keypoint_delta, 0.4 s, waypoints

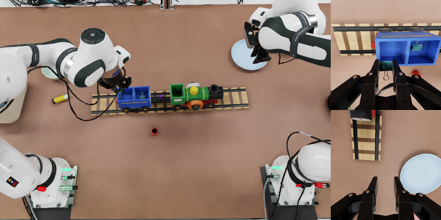R 373 792 542, 1 100 0, -11 0 99, 31. L -209 862 429, 2 100 -1, 100 -2 4, 26. Camera 1035, -1 93 36, 100 1 0

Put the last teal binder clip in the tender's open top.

R500500500500500495499500504 L518526504469501501521499502
